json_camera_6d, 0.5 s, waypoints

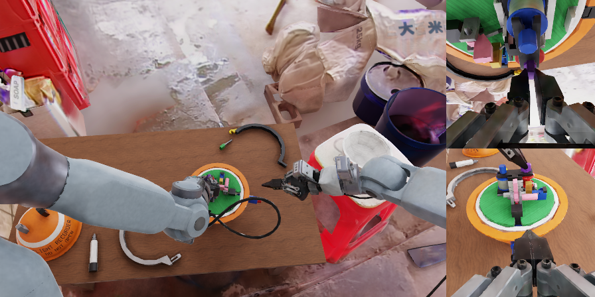R 116 102 839, -86 12 50, 16 -86 49, 0. L -42 84 858, 12 -14 98, -98 -19 10, 7. Camera 1381, 0 -50 -87
{"right": {"position": [0.116, 0.102, 0.839], "rotation": [-0.485, -0.500, -0.718, 0.161, -0.858, 0.489], "gripper": 0.000}, "left": {"position": [-0.042, 0.084, 0.858], "rotation": [-0.177, 0.971, 0.162, -0.976, -0.194, 0.096], "gripper": 0.007}}

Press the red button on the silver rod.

{"right": {"position": [0.116, 0.102, 0.839], "rotation": [-0.485, -0.498, -0.719, 0.160, -0.859, 0.487], "gripper": 0.000}, "left": {"position": [-0.037, 0.086, 0.857], "rotation": [-0.005, 0.989, 0.150, -1.000, -0.004, -0.005], "gripper": 0.000}}
